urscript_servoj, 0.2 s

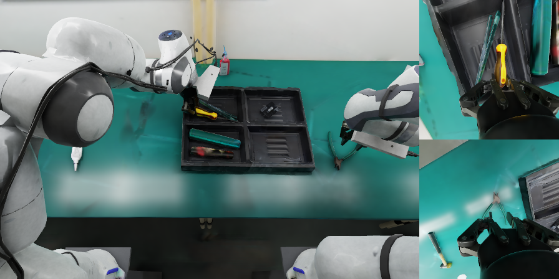R joints -11 -2 -11 -153 0 151 1, 387 -487 93, 0 0 -100, 41 91 0, 44. L joints -19 36 -5 -107 -12 143 -88, 572 41 27, -5 -17 -98, -95 30 0, 30. Camera 2 -6 847, 47 -1 -88, 0 -100 1
servoj([-0.1953, -0.0381, -0.1979, -2.6731, -0.0031, 2.6371, 0.0152]) # right
rq_move(127) # right
servoj([-0.3388, 0.6256, -0.0899, -1.8675, -0.2058, 2.4932, -1.5349]) # left
rq_move(168) # left

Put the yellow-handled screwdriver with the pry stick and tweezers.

servoj([-0.3392, 0.6296, -0.0909, -1.8540, -0.1991, 2.4825, -1.5433]) # left
rq_move(255) # left
